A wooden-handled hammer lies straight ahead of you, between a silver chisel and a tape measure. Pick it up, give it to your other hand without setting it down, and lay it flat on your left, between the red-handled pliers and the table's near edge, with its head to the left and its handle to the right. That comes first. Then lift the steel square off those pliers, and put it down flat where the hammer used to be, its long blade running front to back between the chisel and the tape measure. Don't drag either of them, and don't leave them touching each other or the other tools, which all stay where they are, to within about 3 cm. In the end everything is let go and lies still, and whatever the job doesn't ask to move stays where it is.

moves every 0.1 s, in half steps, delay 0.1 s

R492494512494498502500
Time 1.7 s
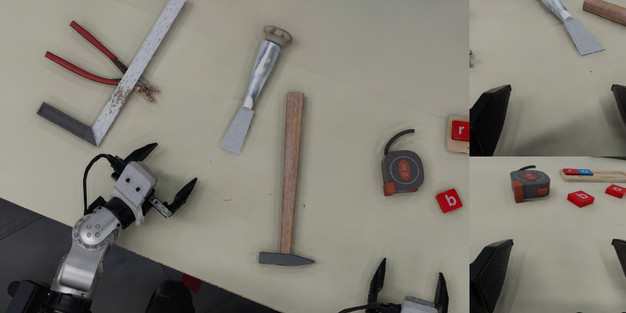C574 R571729270527522594596494474083e531705188 L479728313565530570573503431083e438706234

R486486523489498505500
R472474542482496508500
R464468554474496511500
R466474544475496508500
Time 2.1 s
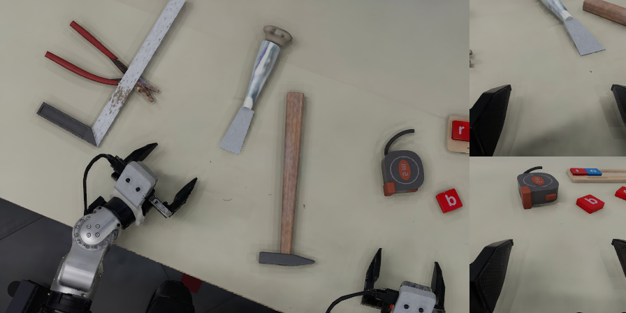C574 R568726275525529592597495476083e533706191 L479728313565530570573503431083e438706234

R464476543473496509500
R461478547470494512500
R462478544474494511500
R459486537470494512500
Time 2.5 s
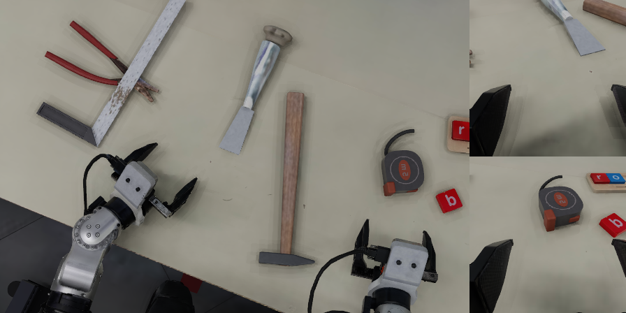C574 R562719285521542588598496479083e539709204 L479728313565530570573503431083e438706234

R454488541469494513500
R458486539474494511500
R453504533477496507491
R445514534483496505491
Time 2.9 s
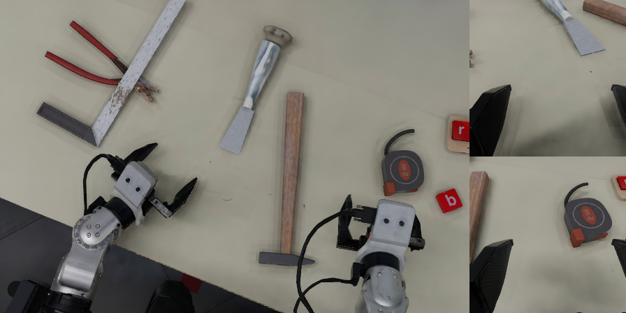C574 R555714293515555582598500482081e541709223 L479728313565530570573503431083e438706234

R440508538488494503495
R432508539492490501492
R424510542494490502493
R426510541498490501500
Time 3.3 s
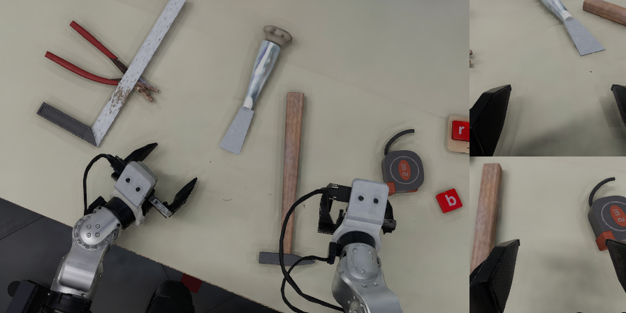C574 R546717299513561578599500484070e539707230 L479728313565530570573503431083e438706234

R437506541499492498494e486492523
R450504536501494497494
R447500533501492502500
R455500527503494501500
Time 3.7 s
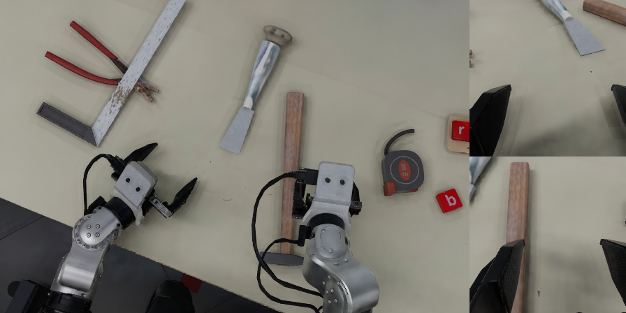C574 R537719305510562578599500487063e535707233 L479728313565530570573503431083e438706234

R462496524
R475496517
R481492517501498497500
R481492517
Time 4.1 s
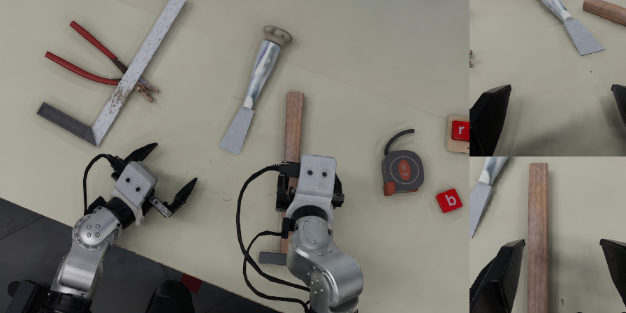C574 R531720307508562578599501489063e533706235 L479728313565530570573503431083e438706234

R481494517e505492513
R482494514503496497500e508494510
R474492515503494501500
R473492513503494501500
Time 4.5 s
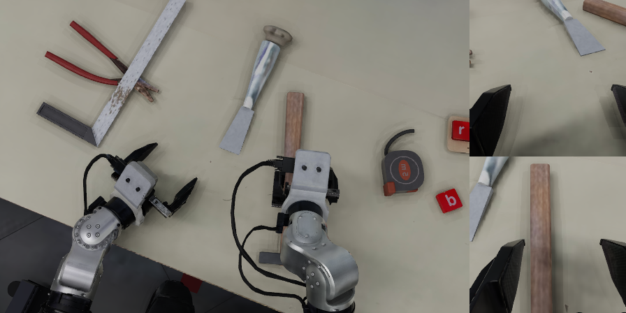C574 R530721309509563577599499489063e534706236 L479728313565530570573503431083e438706234

R481492512
R489490509
R492488508
R492488508
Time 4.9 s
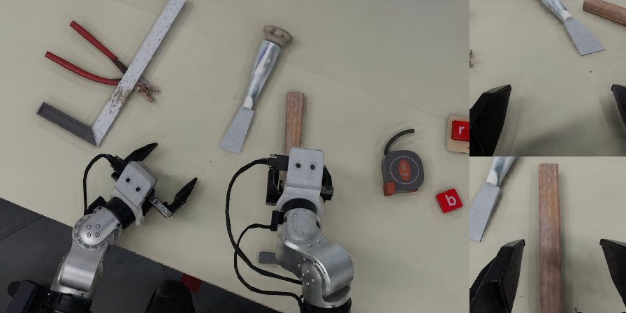C574 R528721310508563577599500490063e533705237 L479728313565530570573503431083e438706234

R492488508
R492488508
R493492505
R496496502
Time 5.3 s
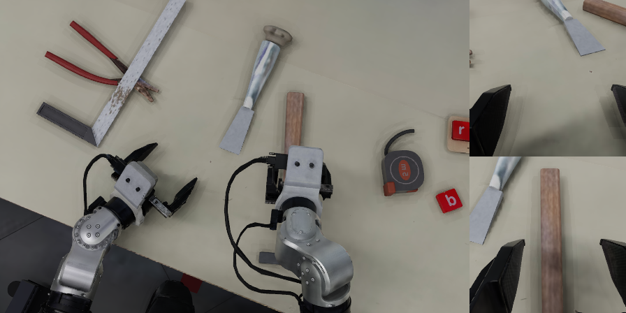C574 R527720310508562578600499490063e533705237 L479728313565530570573503431083e438706234

hold
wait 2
R497514499498500501493
R496528500498500501493
R497542497496500502492
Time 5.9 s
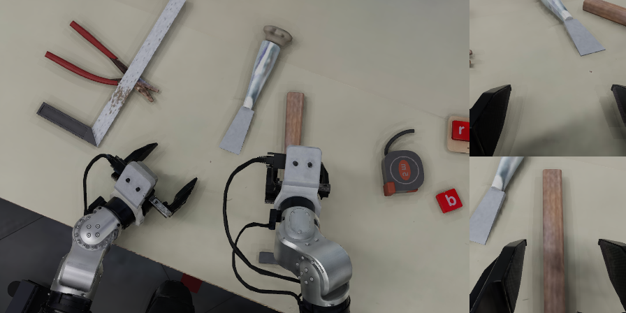C574 R526721311507562578600500491059e533705237 L479728313565530570573503431083e438706234

R501546497496502500495
R501542497
R501536497497502499500
R504528498
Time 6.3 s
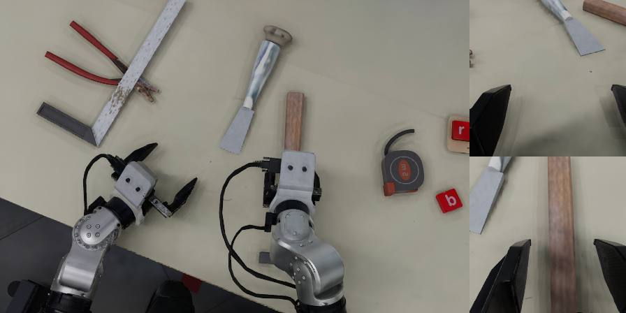C574 R525728310506564577600501492053e534706235 L479728313565530570573503431083e438706234

R504518500
R506518498497502499500
R506518498
R506520498
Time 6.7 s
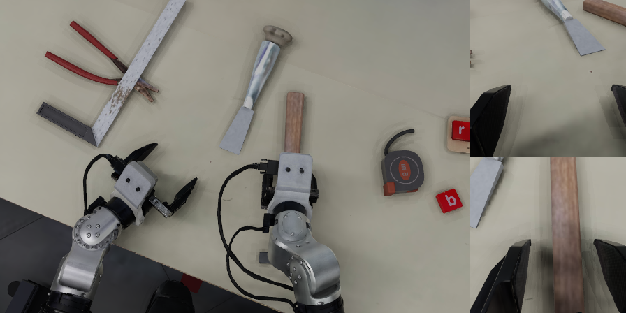C574 R524731310506565576600501492053e534707234 L479728313565530570573503431083e438706234

R506520498
R507520497497502497500
R506512498
R506508498
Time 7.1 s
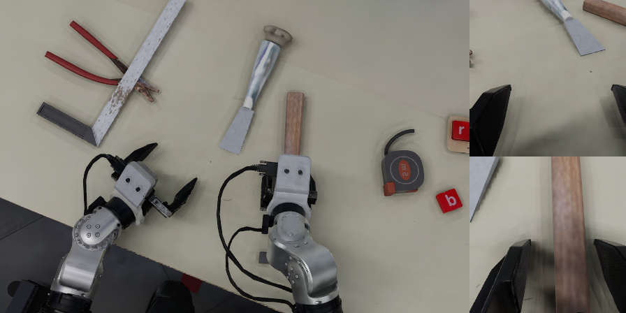C574 R524734310506566575600501492053e534707234 L479728313565530570573503431082e438706234

R506502500501502497460
R506502500501502497460
R506502500499502498462
R504504498500502500478
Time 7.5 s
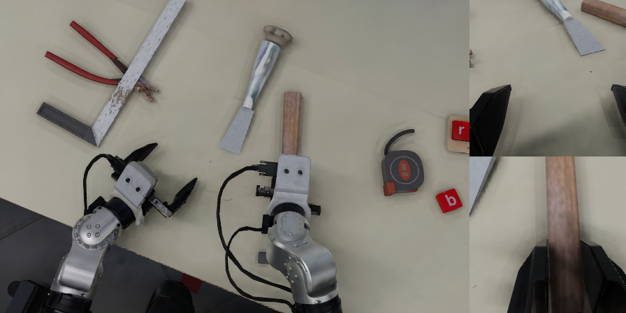C574 R525734310507566575600500491024e534707234 L479728313565530570573503431082e438706234

R504504498500502500478
R504502498500502500478
R504504498
R504502498
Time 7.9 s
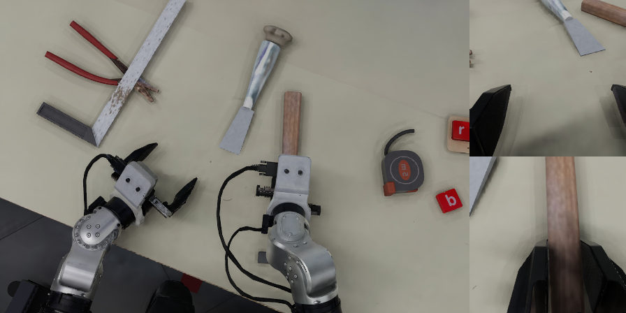C574 R525734310507565576600500491024e534707234 L479728313565530570573503431082e438706234

R503502497
R504502498
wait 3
R501484497 L500492500
R499464498 L500484500
R498430501505496507490 L500468500
R492400508515492515490 L496454502
R490386513528488525490 L502452499497506497500
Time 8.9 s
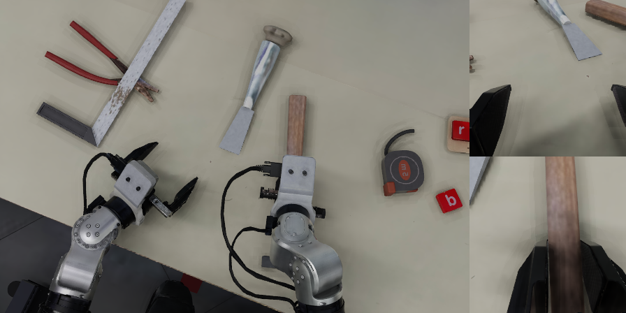C574 R526730308507568573600500490024e534707234 L480725313565531570572504431082e438706234

R489394509533484532490 L506454498493510494500
R488400507536482535490 L514462496488518488500
R485400506537480537490 L519464494487524484500
R483410507537480537490 L521470493484528483500
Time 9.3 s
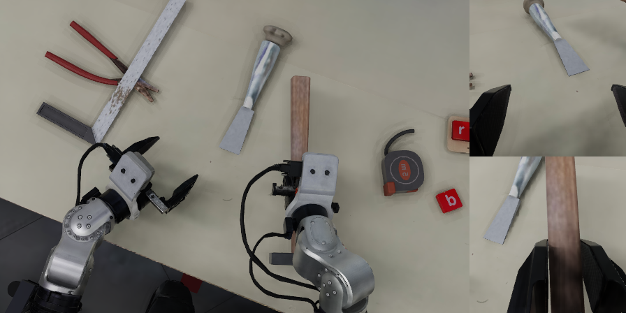C574 R527715309492556583598517498024e536706234 L481718313571531563567498426082e435704237

R485418506535482537490 L518474492482528484500
R487430505538482539490 L517474493480528482500
R487434505538482540490e528504469 L517474493480526482500
R489440505539482538490 L517474493482526482500
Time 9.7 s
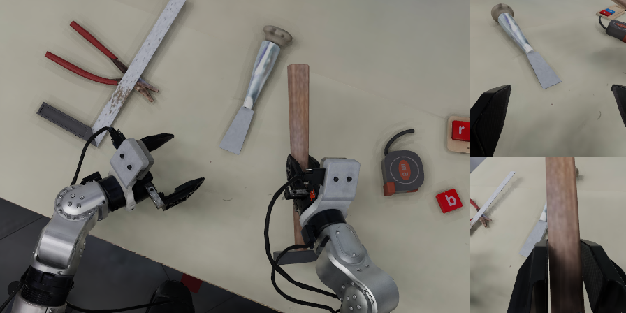C574 R526707309474539588592537511024e540707231 L486713311584528546551484416082e433703244

R485438506540482540490 L517474493482526482500
R484440504540480540490 L519472494482528484500
R491440504539482538490 L521472493482528484500
R497442503539484536490 L530476488480528482495
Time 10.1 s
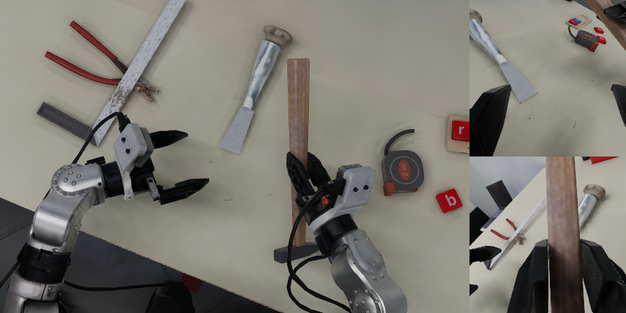C574 R524701309459515590580553528024e543708225 L490709310593523528534472410082e433701251

R502442504539486536490 L534480484480528482495
R503444501539486536490 L539480484480528482495
R502444499539486536490 L539480484480528484500
R501446497539486536490 L541480483480528484500
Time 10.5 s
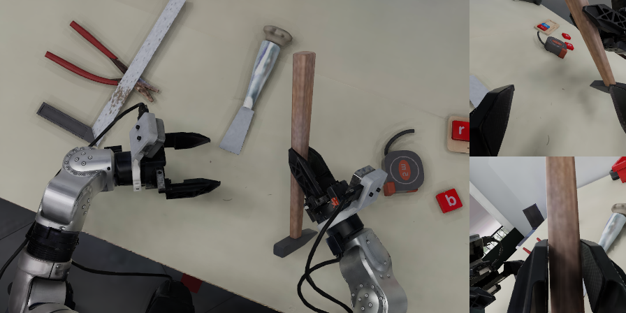C574 R524696309451491587565562544024e542709224 L496705307598515509514459410077e435700258

R501446497539484536490 L541480483482528484500
R503444497539484536490 L541480483482528484495
R503444497536486535490 L539480484482526484495
R503452497529490527490 L528484488486520488500
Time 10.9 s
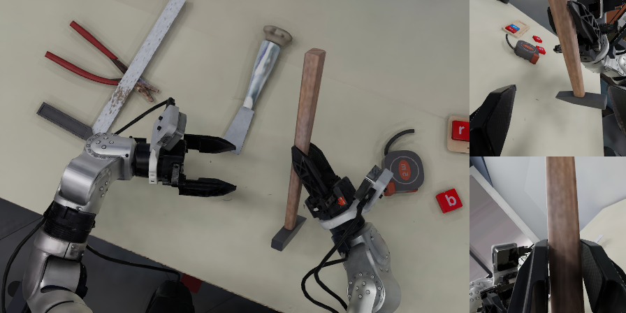C574 R524692309449467579548565559024e540709226 L504702303599506491495450414073e440700264

R502456495526492522490 L523486493489516489500
R502458495525492518490 L519486494492514490500
R500458496523492519490 L520484496492512490500
R500462496522494517490 L516484498494510492500
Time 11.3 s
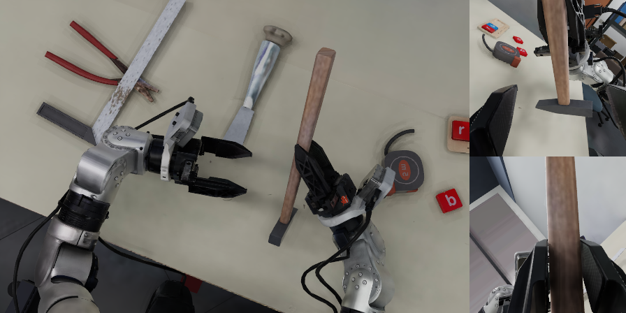C574 R524689309450453573537564567024e538708228 L508701301598500480483445418072e443699268

R500464496519494514490 L514486498494508492500
R500464496521494513490 L514486496494510492500
R500462496521494513490 L516484498494510492500
R501464497518496512490 L514484498497508493500
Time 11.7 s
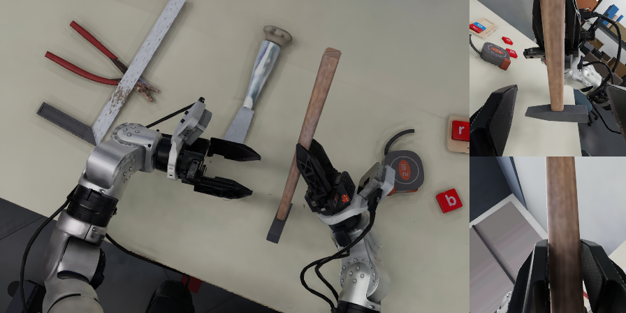C574 R524687309452445568531563572024e538708230 L511700300597495475477442422072e446699270

R500468496515496509490 L509488501498504496500
R500470496513498505490 L503490503e495490509
R500472496512498504490 L502488504e495490509
R498472496512498502490 L502488504
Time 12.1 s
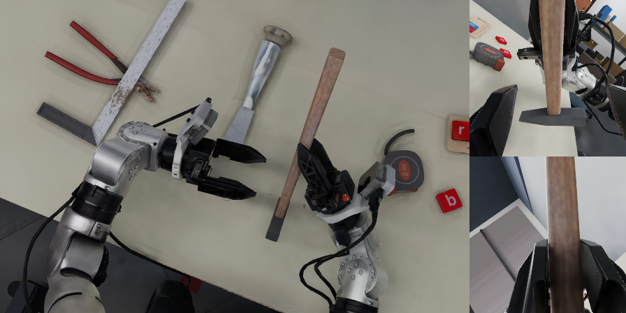C574 R525686309453442567528562574024e537708231 L512700300596494472474441423072e447698271

R499472498510498502490 L502486506
R499478498507500501490 L500490506
R498486496 L500492504
R497494499 L499496503
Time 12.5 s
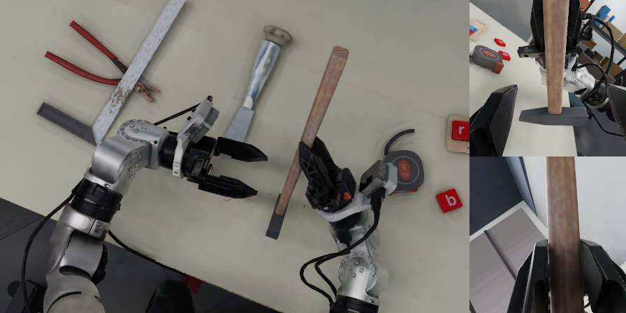C574 R525683309453439564527559576024e537707231 L512698300596493472473442423072e446698271

hold
hold
hold
hold
L513496499500502500483
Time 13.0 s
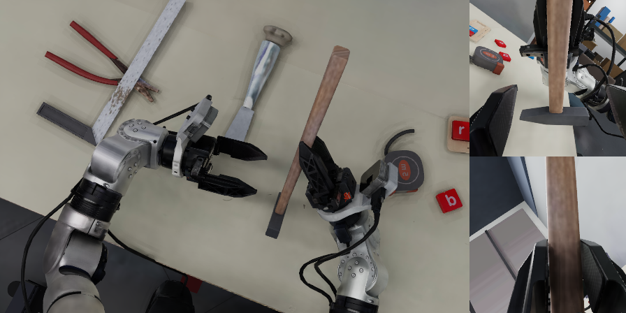C574 R525683308454438564527559576024e537707231 L512698300596493472474442423072e446698271

L523494497500502500483
L534494494501502502481
L539498490499504503488
L537494491499504503494
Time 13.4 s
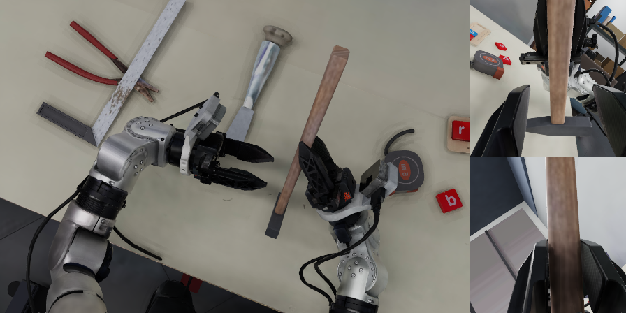C574 R525683308454439564527559576024e537707231 L516696300596494472474443422048e448697273

L531498491
L525500492
L518500492
L517498493
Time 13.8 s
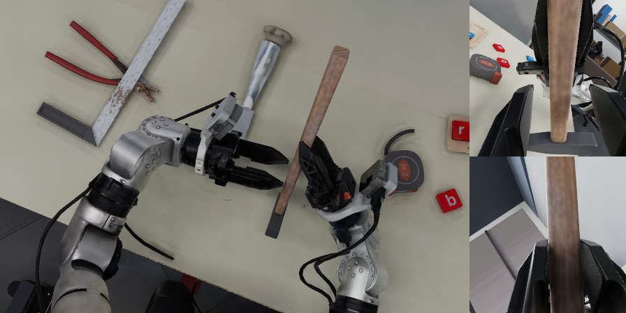C574 R525683308454439564527559576024e537707231 L521695300596494472474442423045e451697274

L517498493500504500500
L518498492
L521500493
L515504494
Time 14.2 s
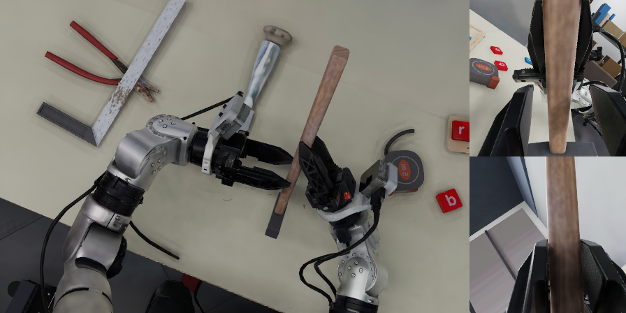C574 R525683308454439564527559576024e537707231 L523694299595494471473443423045e453697274

L509506496
L505506496
L505504496499502503460
L505504496499502503460
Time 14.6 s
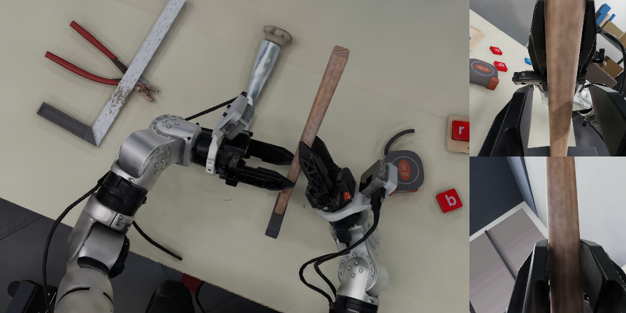C574 R525683308454439564527559576024e537707231 L524694299595494471473442423038e454697275

L505504496499502503469
L504504494500502500480
L502504495500502500480
L502502495500502500480
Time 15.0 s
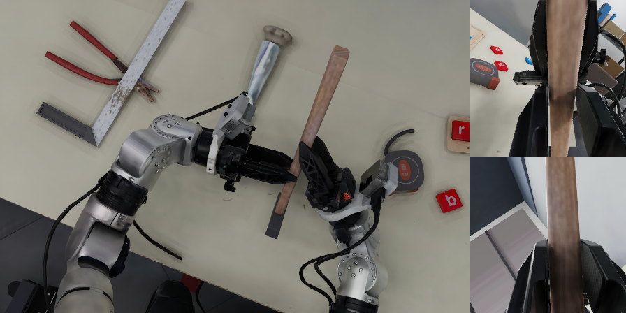C574 R525683308454438564527559576024e537707231 L524694299596495471473442423021e454697275

L502504495
L503502497
L501502497
hold
hold
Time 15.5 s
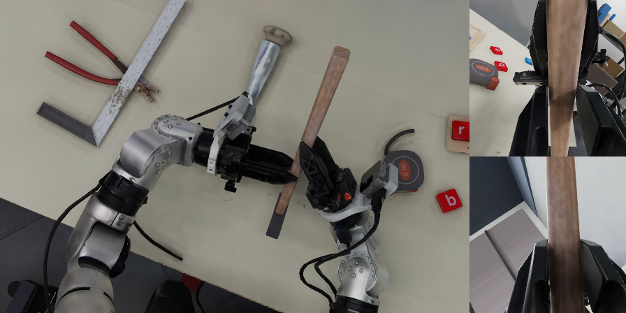C574 R525683308454438564527559576024e537707231 L524695299595494471473442423021e454697275

hold
R500498500500498500527
R500498500500498500527
R500500500501500502521
R504506498498502501505 L496484512505496496490
R504506498 L496486510503496497490
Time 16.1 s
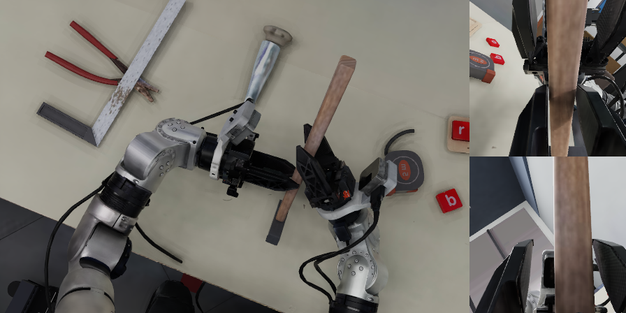C574 R524682309453438563526558577049e537707232 L525697298595497468473440424021e454697274

R504506498 L497488508
R502504499 L500492504
R508510492 L491496504
R513518484 L483498505
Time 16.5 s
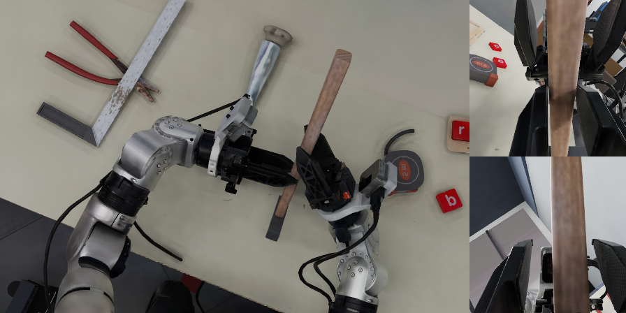C574 R524682308454438563527558577050e537707231 L525695299595496470473441424021e454697275

R524530468500500500514 L463500511
R533538458499500498514 L447504513501502502490
R538534461496504491509 L431512516506504510490
R536526468494506485500 L426518514514508518490
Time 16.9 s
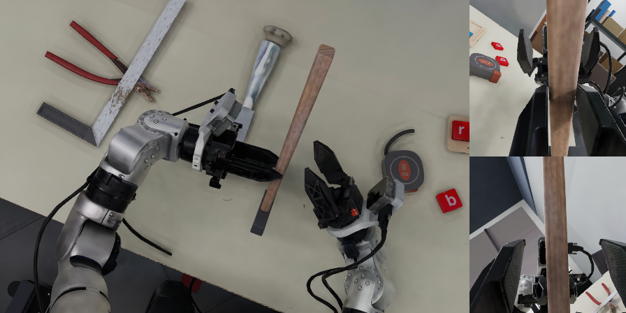C574 R529689303453440565528559575063e539709227 L518695301595497469473443423021e450695275

R531516476492506480500 L420524510520510528490
R530514479488508477500 L419528508522512532490
R519508488491506484500 L445520503514508524490
R521508487490508482500 L445520503514510524490e467460505
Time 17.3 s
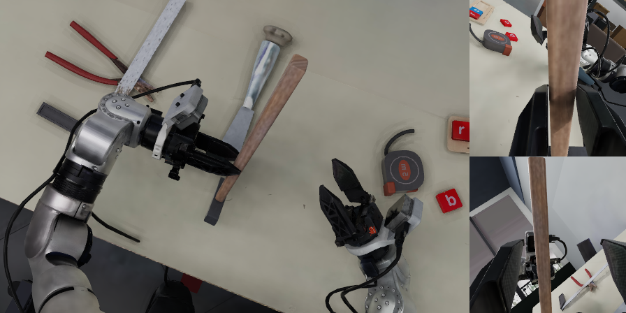C574 R534692298449450569537560571064e543709221 L504697303592514464476449417021e442689276

R525512487489508479500 L433522506518510527490e463452505
R521512489490508482500 L445516508513506521490
R524512490490508482505 L446518505513508521490
R529514486490510480505 L434518508517508525490
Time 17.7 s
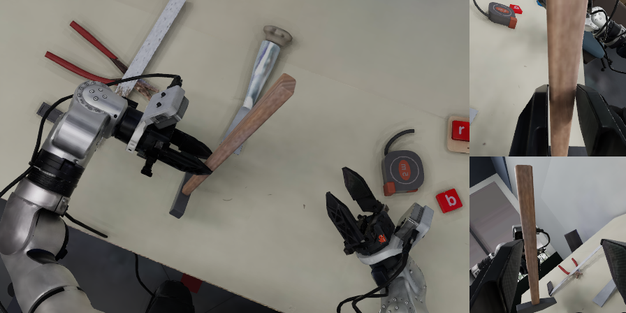C574 R537694296446459574545559566065e546708217 L495700303587530461477455414021e437682277

R525512487490508482500 L440518512516506524490
R525512487490508482500 L438520508514506522490
R530514488489510479500 L432520509516508524490
R526512489490508482500 L437518511514502522490
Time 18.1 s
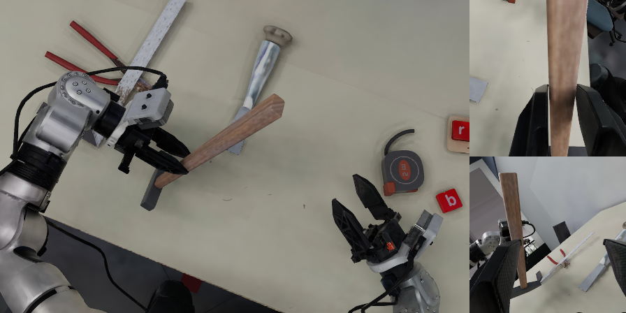C574 R540696294445469578554558561068e549707213 L485701304579546460476463410021e433674277

R528512488490508482500 L438522508514504522490
R532514484489510479500 L426526509515504526490
R529512486490510482500 L436518513514502522490
R530510488490510482506 L430528509512502523490
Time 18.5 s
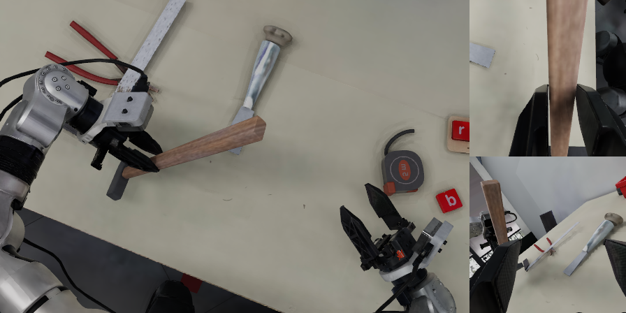C574 R544698291445480581562555556068e552705210 L475703305570560461474470408021e431666277

R533514486489510479506 L422534511516502528490
R530512488490510482500 L429526512516500524490
R531512487490510482500 L426530514518502527490
R535512485489512479500 L418532517520504528490
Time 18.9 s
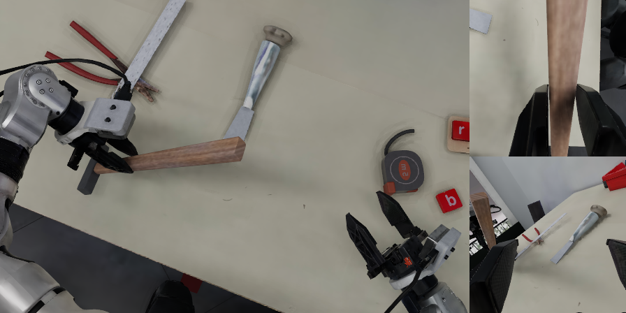C574 R547700289446490583569552551074e554704207 L466707306560571463472476407021e430662276

R531512487492510480500 L424528516518500527490
R533510486492510480500 L422528515518500527490
R537514485489512479500 L416530516521502530490
R533512486490510480500 L423528513518500527490
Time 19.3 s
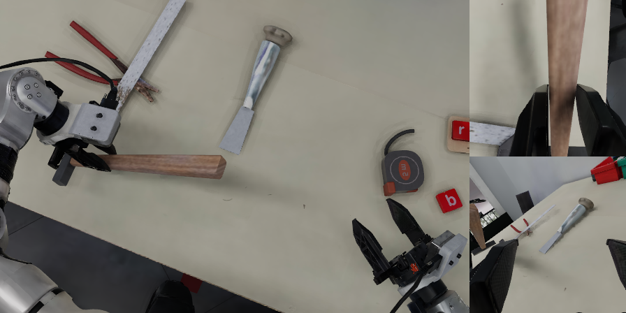C574 R551702287448500586576547546074e556702204 L456711307548582469469483407021e429662275

R533510486492510480505 L419526514520500528490
R539512484490512476505 L413528515521502530490
R535510485490512480500 L420524511518500527490
R535510485490512480500 L416526511519500529490
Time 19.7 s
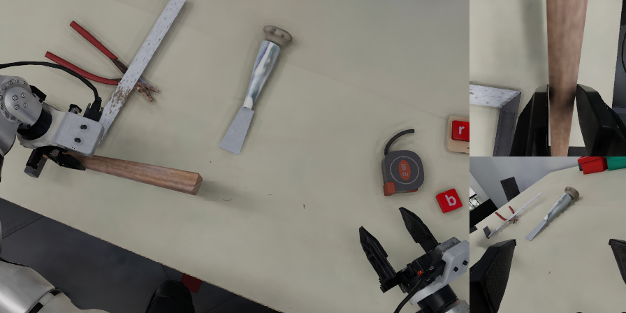C574 R554704285452511587582540540078e558700201 L446716309536591477465490407021e428662273

R539512484489512479500 L408528512522502532490
R537510485492510480500 L417524509519500529490
R540508486492512480500 L415526509518500527490
R541510485491512478500 L415530509518500527490
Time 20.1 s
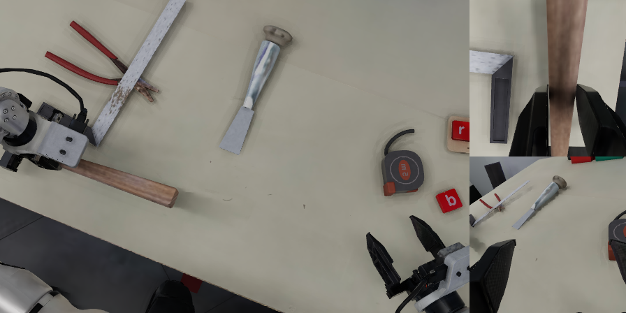C574 R558706282456521588587534535078e559698199 L436720311523596486461496408021e427662272

R537508485492512480500 L418530506515498526490
R533508486492510482505 L436534503510496520490
R532506489493510483505 L447536503506494515490
R534506488493510483500 L451536501503494512490
